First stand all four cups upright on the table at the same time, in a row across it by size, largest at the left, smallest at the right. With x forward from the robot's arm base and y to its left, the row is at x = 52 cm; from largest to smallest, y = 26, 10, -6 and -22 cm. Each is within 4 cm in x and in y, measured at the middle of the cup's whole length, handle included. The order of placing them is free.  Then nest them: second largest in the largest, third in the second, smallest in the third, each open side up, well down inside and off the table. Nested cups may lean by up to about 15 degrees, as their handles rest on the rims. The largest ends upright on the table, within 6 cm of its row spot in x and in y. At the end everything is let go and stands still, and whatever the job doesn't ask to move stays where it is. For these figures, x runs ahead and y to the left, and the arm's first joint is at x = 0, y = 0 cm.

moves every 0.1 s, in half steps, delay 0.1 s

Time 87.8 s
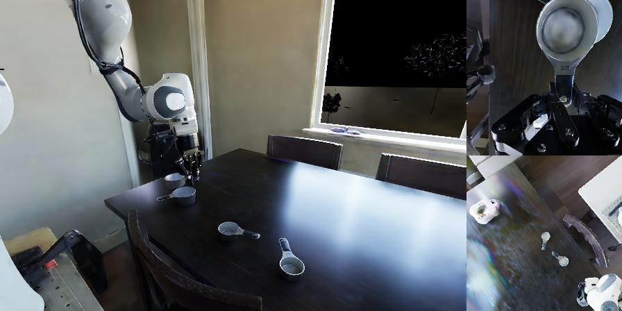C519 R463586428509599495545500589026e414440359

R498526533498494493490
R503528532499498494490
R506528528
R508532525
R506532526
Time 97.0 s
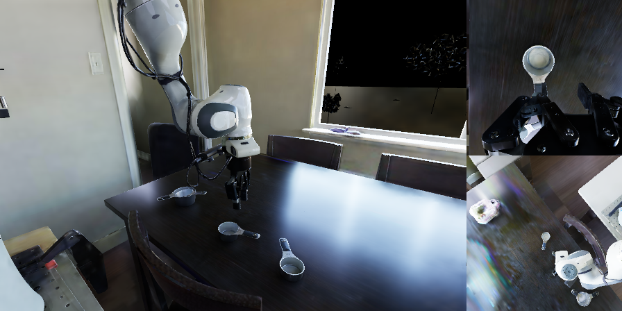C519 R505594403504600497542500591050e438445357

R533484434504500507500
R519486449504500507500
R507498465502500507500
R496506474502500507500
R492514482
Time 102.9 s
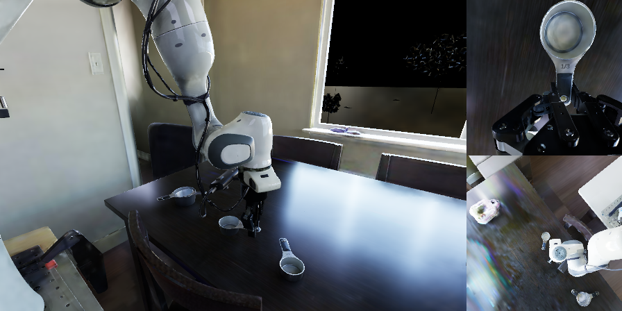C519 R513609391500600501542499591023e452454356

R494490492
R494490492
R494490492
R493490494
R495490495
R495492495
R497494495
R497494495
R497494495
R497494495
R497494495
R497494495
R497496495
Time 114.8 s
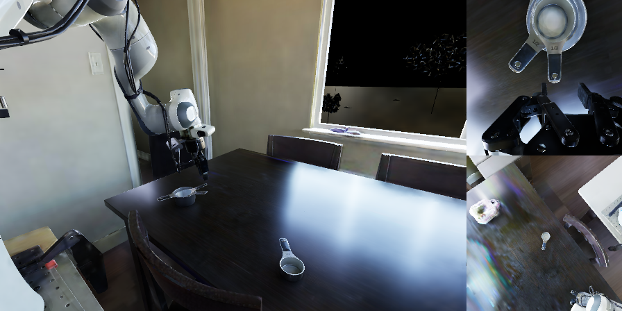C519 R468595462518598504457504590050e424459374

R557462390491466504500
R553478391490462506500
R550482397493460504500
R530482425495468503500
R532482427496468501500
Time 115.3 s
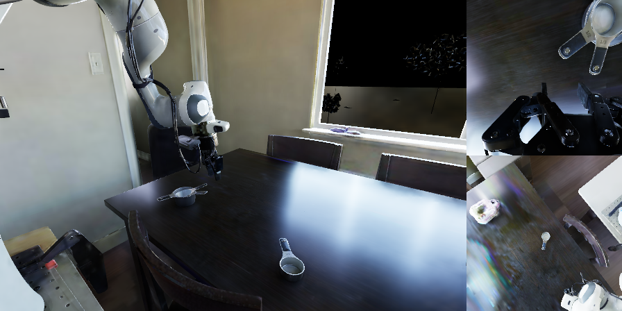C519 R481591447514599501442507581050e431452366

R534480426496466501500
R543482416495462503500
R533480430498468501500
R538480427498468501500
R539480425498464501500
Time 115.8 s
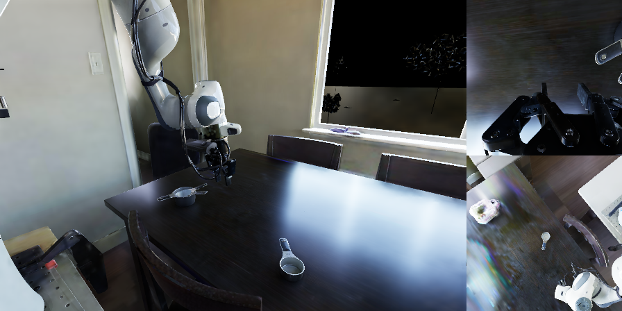C519 R490591436511599501430507571050e437449361

R543480416495462503500
R533480432498470501500
R536480428498468501500
R536482426498464501500
R543482418498460501500
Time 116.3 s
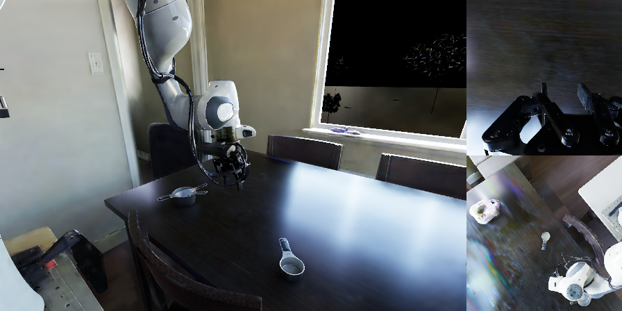C519 R499591426508600501419506558050e443447355

R533482434498468500500
R535482430498468500500
R536482428498466500500
R542482420498462501500
R533482434498470500500
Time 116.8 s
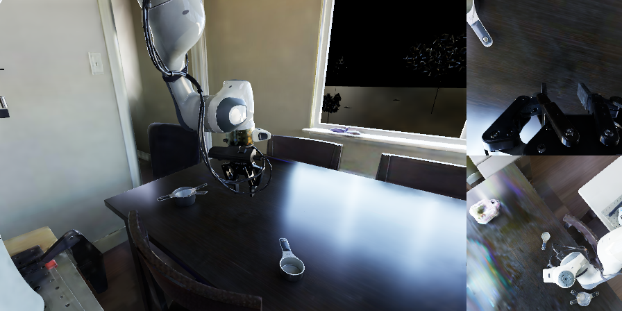C519 R508591415506600501410505543050e449446349

R535482430498468500500
R536482428498464501500
R542482422496460501500
R531482433496468501500
R531482429496468501500
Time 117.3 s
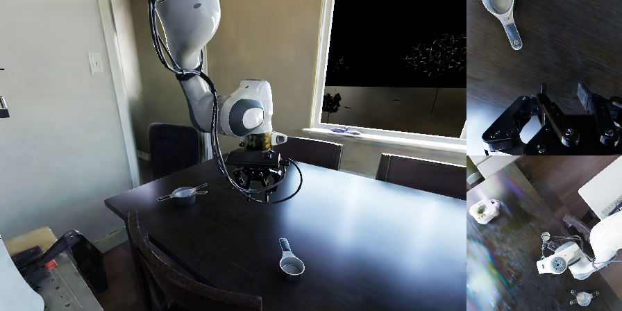C519 R518590404504600502404503527050e454446343

R532484427495466503500
R540484419495462503500
R531484433495470503500
R537486433495468503500
R539492433495464503500
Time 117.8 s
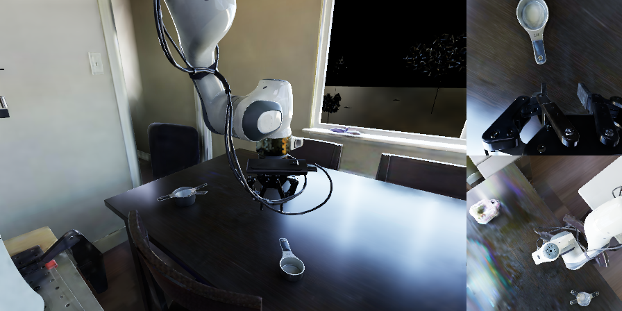C519 R526590392502600502401502512050e459446337

R543496432495462503500
R536498445496470501500
R523518462496478501500
R511532478496482501500
R505540487496484501500
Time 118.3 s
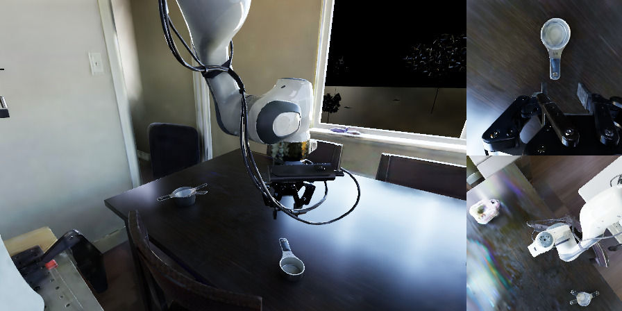C519 R533591382500600501400500498050e462446332

R507540489498486501500
R511532490498488500500
R513526491499490498500
R510520492499492496500
R510518494499492496500
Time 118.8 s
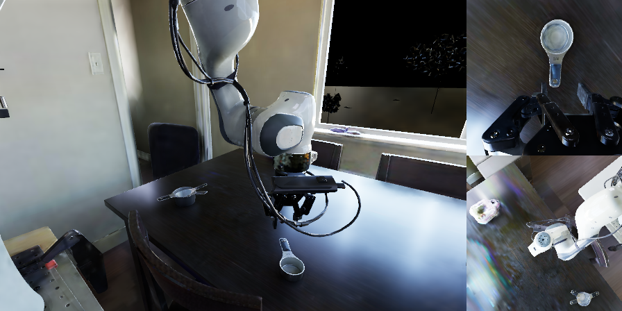C519 R533597381498600500400498495050e466450333

R508518494499492496500
R508520494499492496500
R508516494499492496500
R508510492499492496500
R508504492497492495500
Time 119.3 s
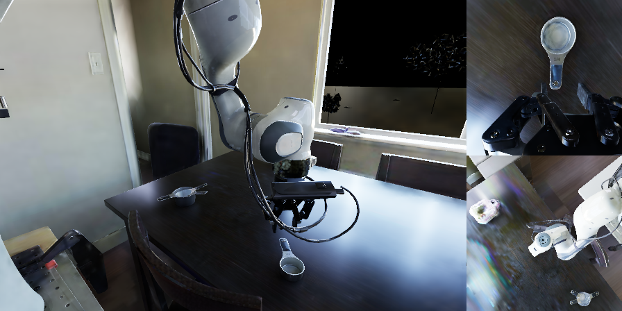C519 R533600381498600501400498494050e467452333

R508500492497492495500
R508500492497492495500
R509500490497492495500
R507500489497494495500
R506500491499494496500
R506500491499494496500
R507500489499494496500
R507500489497494497500
R507500489497494497500
R506500491497494497500
R504500491497494497500
R505500489497494497500
R505500489497494497500
R505524495497498497500
R506546501497502497500
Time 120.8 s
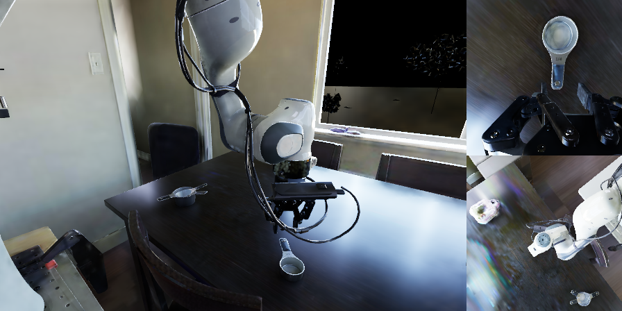C519 R534601382498600501400498494050e468454333

R506568501
R508578502
R509564498497498495500
R511550497497498495500
R514536495498496493500
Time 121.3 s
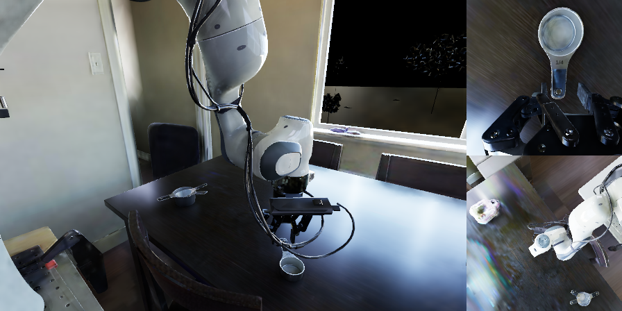C519 R533612382497600501400497496050e472460336

R514520495496496493500
R512510495496496493500
R509500496496496493460
R509494496497496495460
R508492494497496495460
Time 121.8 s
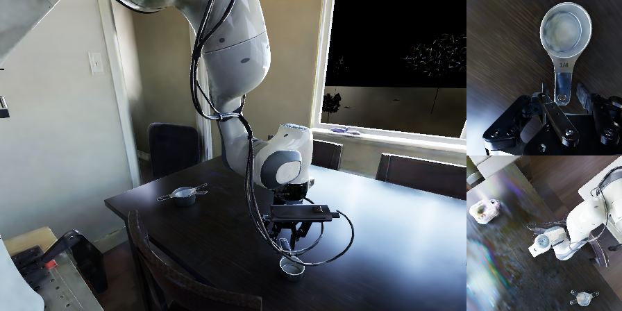C519 R533615383497600502400498497043e473463337

R506490491497496495461
R504488491495496495470
R504486491495496495476
R504476491495496495476
R502466490495496495476
R502458490495496495490
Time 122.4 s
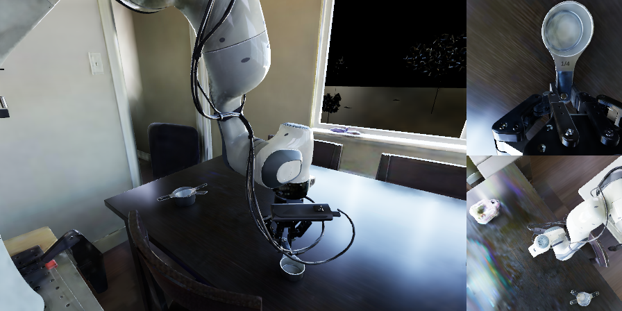C519 R534615383498600502400498497023e473463337

R499452487495496497490
R495458486495496497490
R489466485494496499490
R485474484494496499490
R483480484494496501490
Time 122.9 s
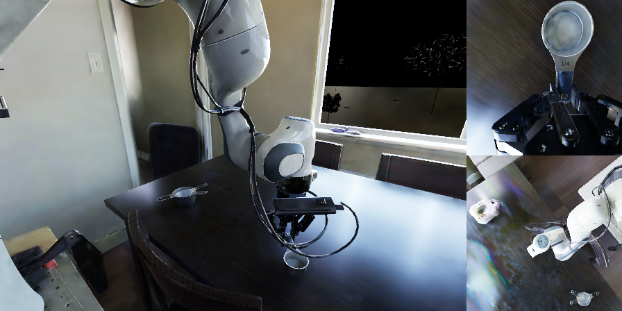C519 R536611384500600502400500497023e472461336

R483480484494496501490
R483480484494496499490
R485480484494496499490
R485480484494496499490
R485480484494496499490
R487480485494496499490
R487480485494496499490
R487480487
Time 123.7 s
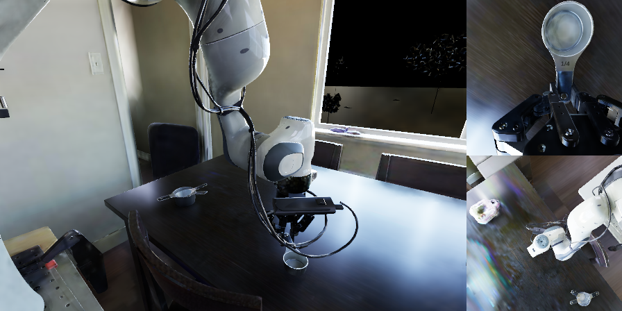C519 R536611384499600502400500496023e472461336

R489482487
R491484487
R491486487
R491488487
R491488487
R493486488
R493486488
R493486488
R493486488
R493486488
R493486488
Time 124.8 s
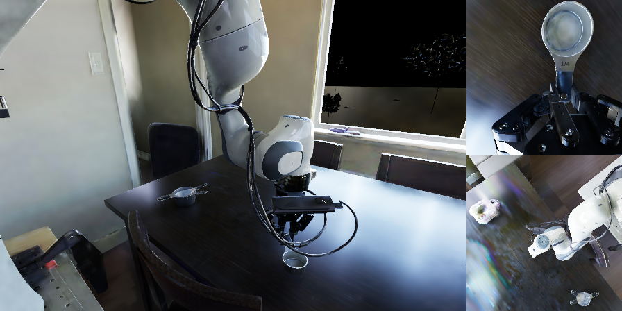C519 R535610383499600501400500496023e472460336

R493488488
R496490491
R498496493
R499500496
hold
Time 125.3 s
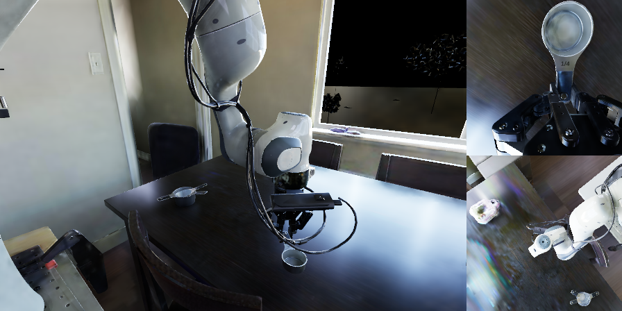C519 R534608382500600500400500495023e471458336

hold
hold
hold
hold
hold
hold
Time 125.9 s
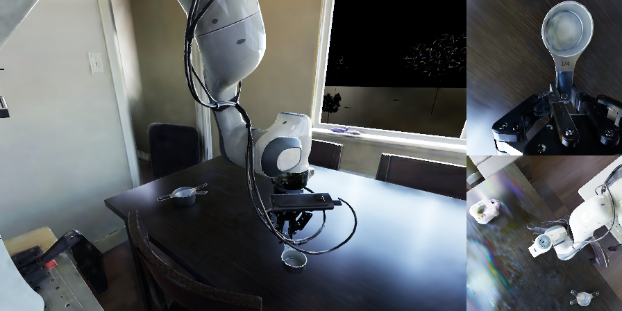C519 R534609382500600499400500495023e470457336

R500476502
R499452504
R485416521502502500490
R466386537502504500490
R448396555504506501490
R433416564504508499490
R426442568506510501490
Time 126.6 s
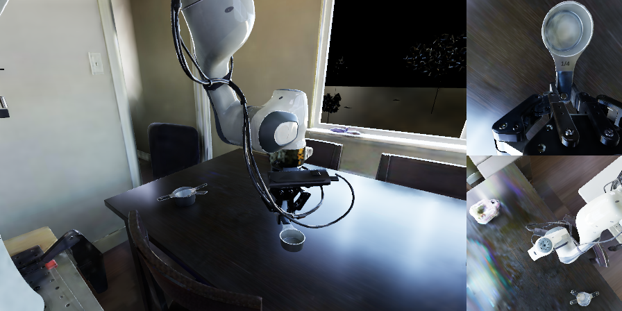C519 R532594387502600500400502496023e464450335

R439468549505508503490
R442484552505508503490
R443494556506510501490
R438496569508510502490
R450496560508508502490
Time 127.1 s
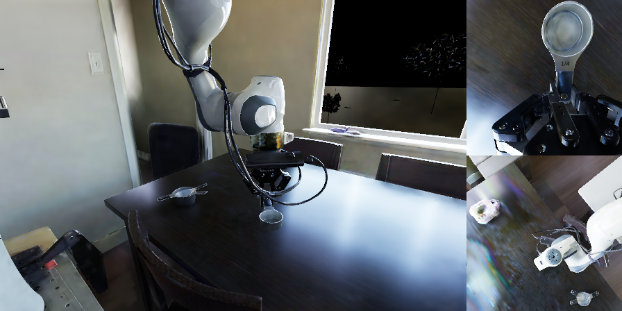C519 R521589398503600500400503500023e457445338

R451496564508508500490
R451496566509510498490
R445498575511512498490
R454498561508508500490
R454498561508508500490
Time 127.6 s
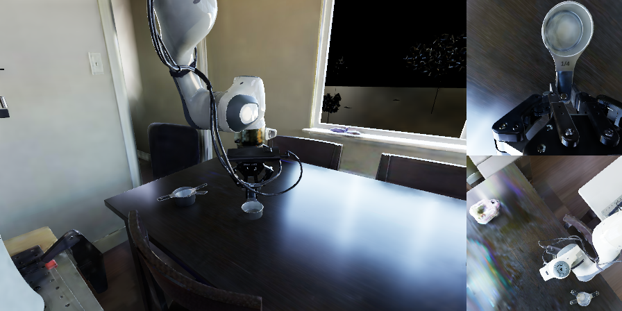C519 R511588410504600502400504505023e453444343

R453498565509510498490
R449498574509510498490
R459500560509508498490
R458500562507508498490
R460502564507508498490
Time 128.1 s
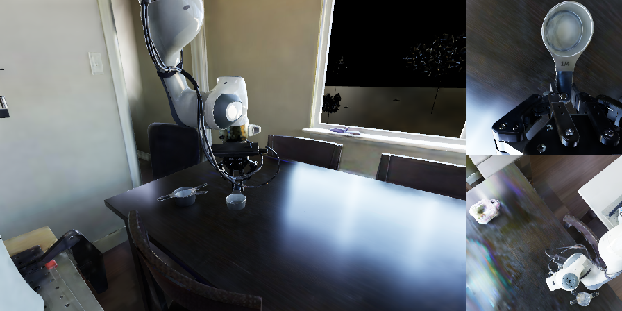C519 R501588421505600504401504510023e449444347

R455502574507510498490
R468502564507508498490
R467504568507508498490
R466506574507508498490
R459508583507508498490
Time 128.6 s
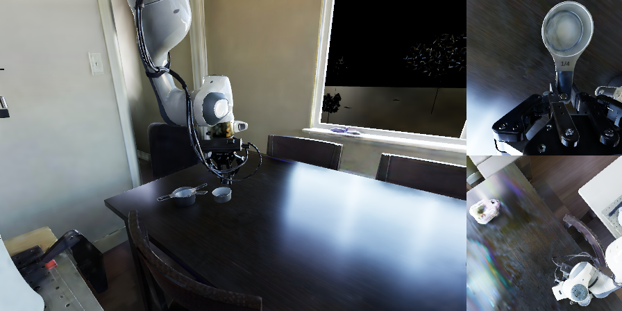C519 R491587431506600506401505515023e445445351

R470512571507506498490
R468516573507506498490
R467518576507508498490
R463518586507508498490
R472518573506506499490
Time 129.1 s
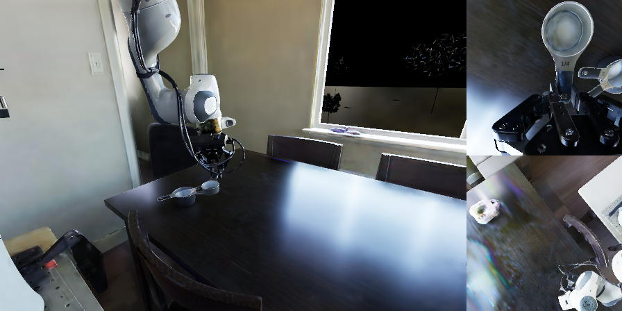C519 R481586442508599508402506520023e440446356

R469520577506506499490
R467522578506508499490
R463522584505508497490
R470522571504506499490
R474524566
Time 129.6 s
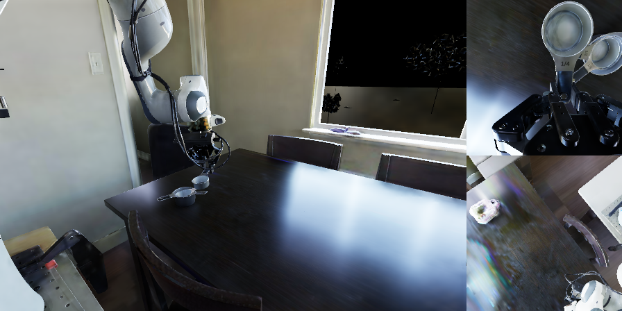C519 R472586454509599511403506524023e436449361

R480526557502504499490
R486526550
R487526546500504498490
R490524541
R496522534
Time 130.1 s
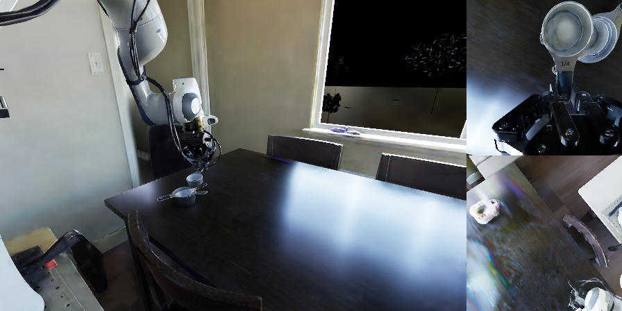C519 R466587461510599513404507527023e433452365

R502526527500502500490
R503530523
R503534521
R501536523
R501536523
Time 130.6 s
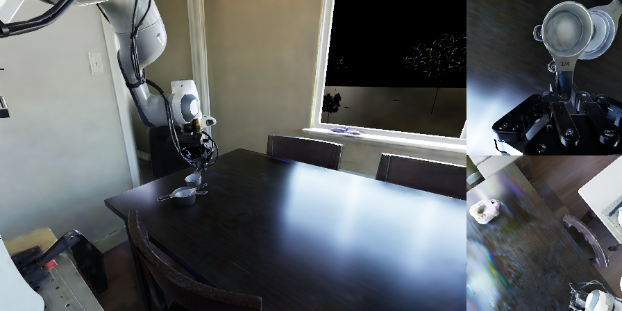C519 R465589464511599512404507528023e433454367

R503530523
R505524522
R505520520
R506518518
R506518516
